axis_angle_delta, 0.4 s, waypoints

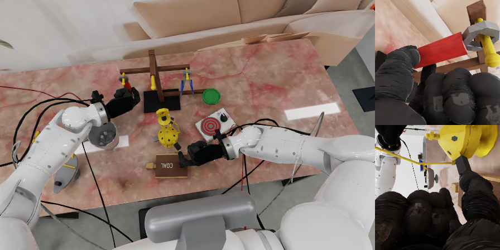R 335 -63 95, 48 57 -66, 50 -80 -33, 29, tips 10 -125 199, 7 -168 198, 8 -122 130, 21 -121 123, 31 -118 111. L 601 117 161, 86 -12 -49, -8 -99 10, 19, tips -3 125 187, -7 161 189, -1 122 125, 9 123 120, 18 125 100. Camera 78 -32 914, 40 -7 -91, -17 -99 0

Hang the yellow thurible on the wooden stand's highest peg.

right position: 0.0 0.0 0.0; gripper: 3.2; thumb: 0.0 0.0 0.0; index: 0.0 0.0 0.0; little: 0.0 0.0 0.0
left position: -0.8 0.1 0.0; rotation: -0.14 -0.85 -0.52 0.2; gripper: 3.8; thumb: -0.9 -0.7 0.3; index: -0.4 0.8 0.4; ring: 0.0 0.0 0.0; little: 0.0 0.0 0.0
